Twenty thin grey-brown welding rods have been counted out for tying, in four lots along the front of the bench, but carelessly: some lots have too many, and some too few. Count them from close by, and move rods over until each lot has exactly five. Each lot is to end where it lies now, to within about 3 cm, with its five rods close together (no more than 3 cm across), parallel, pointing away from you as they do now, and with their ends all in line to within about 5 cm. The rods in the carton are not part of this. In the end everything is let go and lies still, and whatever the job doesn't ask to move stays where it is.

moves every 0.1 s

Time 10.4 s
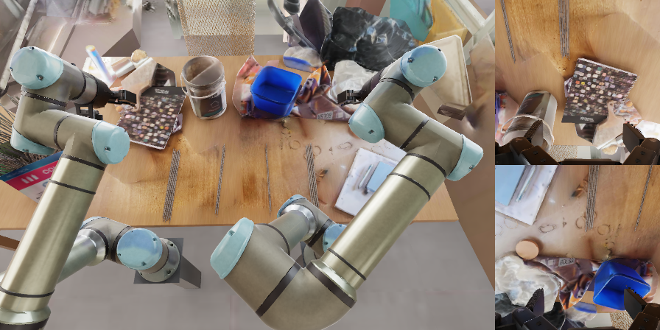C561 R583656386500587549400501499087 L404655386503587550400503500088

R501508502499500500500
R505530508494501501500
R507563514488502501500
R504595518483504501500
R496618515480504498500
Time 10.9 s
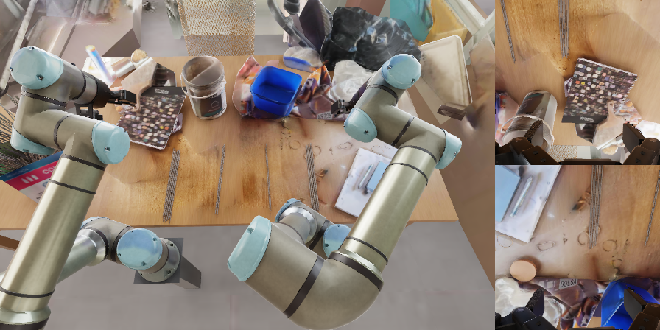C561 R584682391502594535400501502087 L404655386503587550400503500088

R485630507479505495500
R476633493478504491500
R470626478480503488500
R470611466483502486500
R474589461488501485500
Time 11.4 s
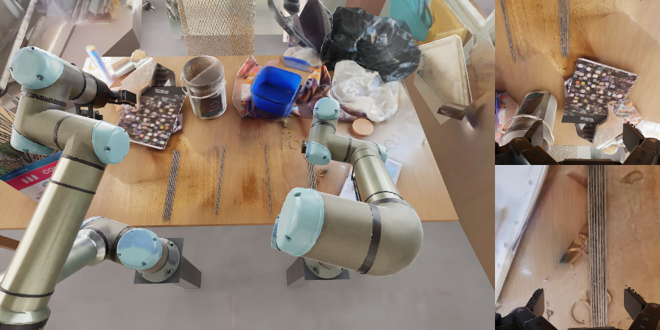C561 R573738384520598505402520505087 L404655386502587550400503500088

R481563464492500487500
R489537474495500491500
R496515488498500496500
R500503497
hold
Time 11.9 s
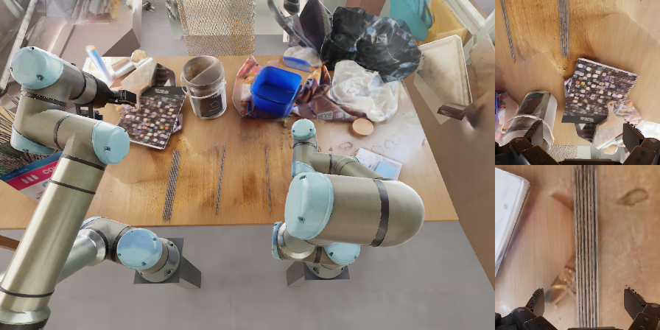C561 R569751375530595499405530503087 L404655386502587550400503500088

hold
hold
R500501501500500501460
R500501502500499501460
R500503501500499501460
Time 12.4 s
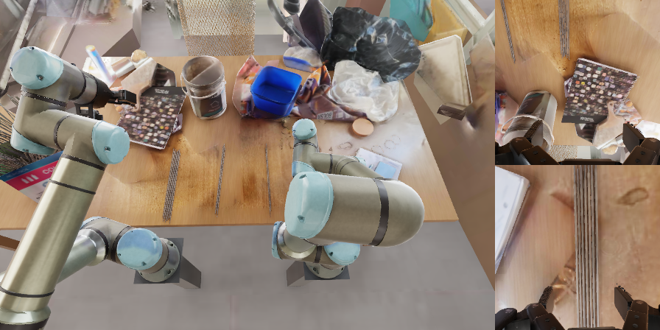C561 R569751375529596499404529503062 L404655386502587550400503500088

R500503501500500500460
R500505500500500500460
R500505500500500500465
R500506500500500500481
R500507500499500500495
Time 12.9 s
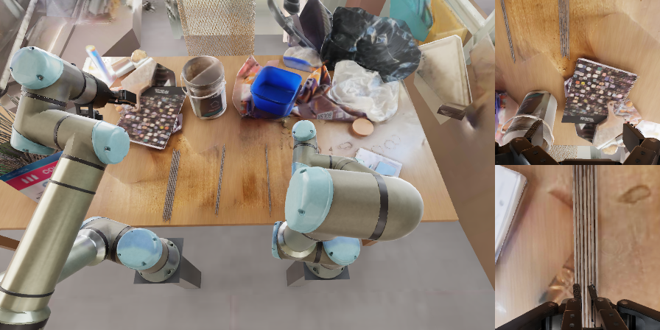C561 R569753375529596499404529503010 L404655386502587550400503500088

R500508500
R500508500
R500506500
R500505500
R500504500
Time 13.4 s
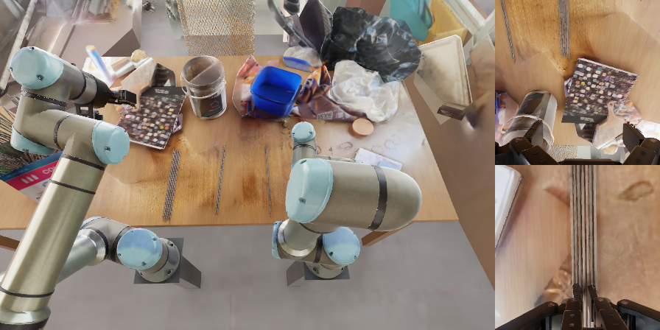C561 R569756376529596499404529502010 L404655386502587550400503500088

R500504500
R500502500
hold
R499501499
R498501499
R496501499
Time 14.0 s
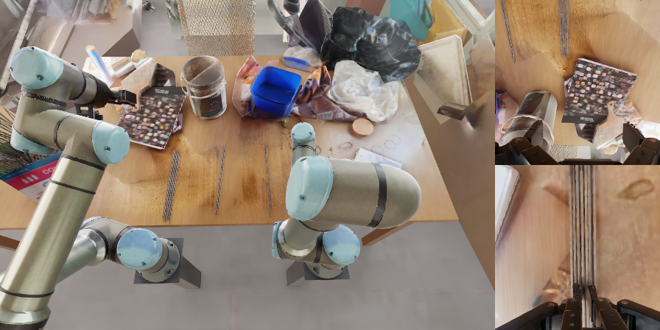C561 R569757376529596499404529502010 L404655386502587550400503500088

R494501500
R493501500
R494500501
R496500501
R498497501
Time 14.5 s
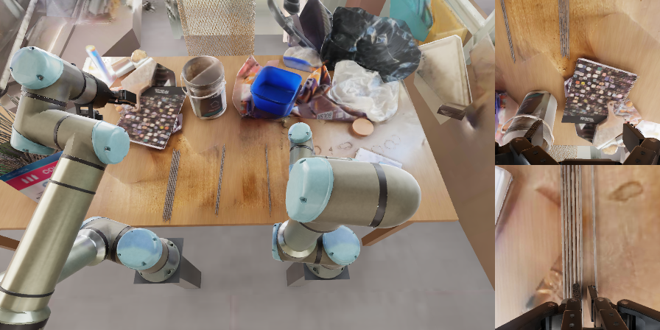C561 R567757375529596499404529502010 L404655386502587550400503500088

R499494500
R498494500501500503500
R497496501501500505500
R497499501501500507500
R497499500500500507500
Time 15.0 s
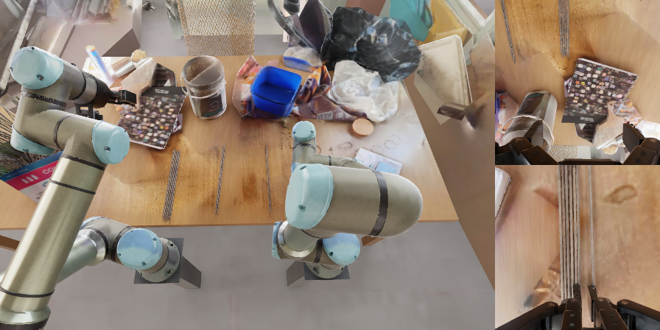C561 R566755376523597499403523502010 L404655386502587550400503500088

R497499501500500507500
R496499500500500506500
R497499501501500505500
R497500501501500506500
R498502500500500508500
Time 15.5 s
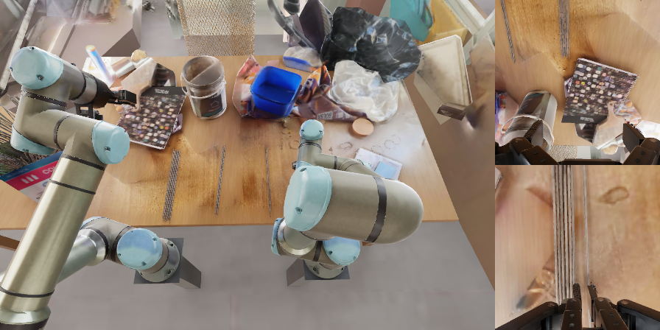C561 R564755376513599500401513502010 L404655386502587550400503500088

R497502500500500508500
R498502500500500508500
R497502500501500508500
R498502500501500508500
R498501500500500504500
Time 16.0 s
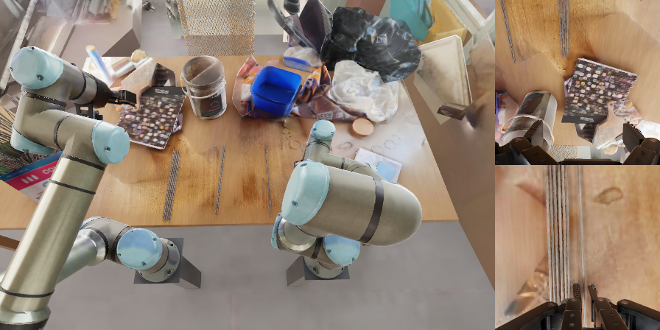C561 R563756376501600500400501503010 L404655386502587550400503500088

hold
hold
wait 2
R501502500
R501506500
R502507500
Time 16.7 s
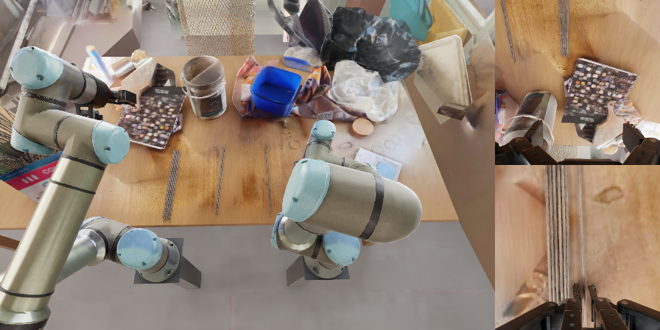C561 R563757376500600500400500502010 L404655386502587550400503500088

R501505499
hold
hold
hold
hold
R500500500501500500490
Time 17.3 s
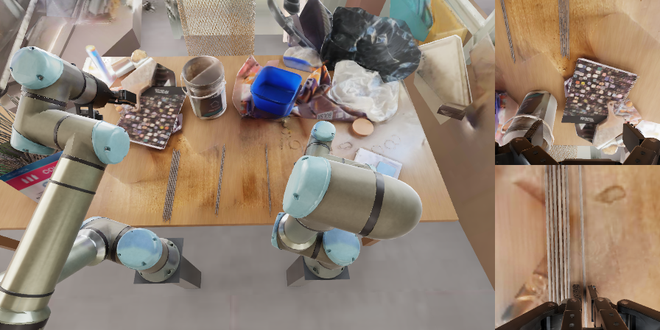C561 R563758376500600500400500502010 L404655386502587550400503500088

R500500500501500500490
R500500500500500500491
hold
hold
hold
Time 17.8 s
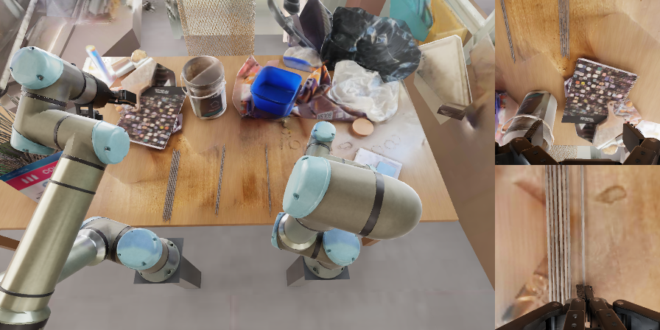C561 R563758376500600500400500503003 L404655386502587550400503500088

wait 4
R500497500
R500494500
R500489501
R500485501
R500483501
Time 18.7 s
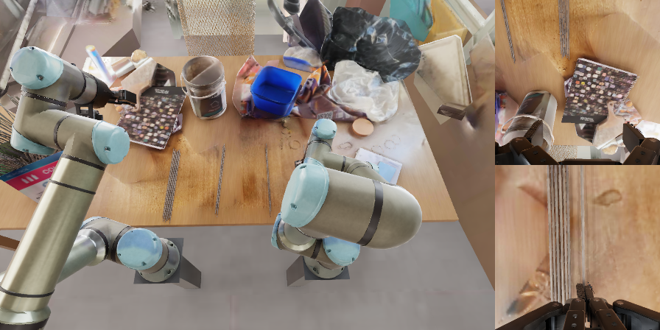C561 R563754376500600499400500502003 L404655386502587550400503500088

R500483500
R500484500
R500487500
R501493500
R500498500
